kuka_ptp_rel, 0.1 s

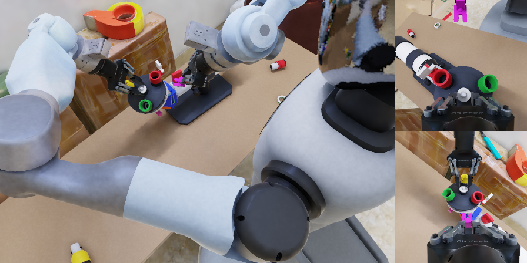R joints -110 -66 102 130 165 -19 71, 384 0 783, 55 5 -83, 53 -79 30, 13. L joints 138 60 -94 -68 -40 -35 71, 509 50 677, -27 -49 -83, -52 80 -30, 26. Camera -15 357 1415, 36 -37 -86, -72 -70 0

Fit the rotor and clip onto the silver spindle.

R: GRIP(0.0)
L: PTP_REL {A1 0.12, A2 0.09, A3 0.02, A4 -0.01, A5 0.14, A6 0.02, A7 -0.18}
L: GRIP(0.0)
